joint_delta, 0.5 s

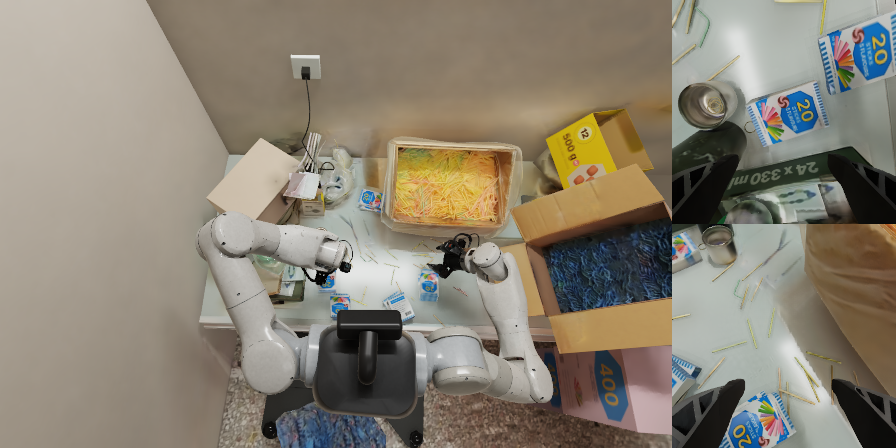R joints -110 -40 104 -113 0 36 67, 333 -277 164, 29 46 -84, 84 -54 0, 69. L joints -24 -65 52 -119 -58 43 -21, 296 109 152, 2 5 -100, -96 29 0, 70. Camera 3 56 1378, 35 1 -94, 1 -100 -1

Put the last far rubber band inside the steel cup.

R500500500500500500500501 L441570536413520479504501
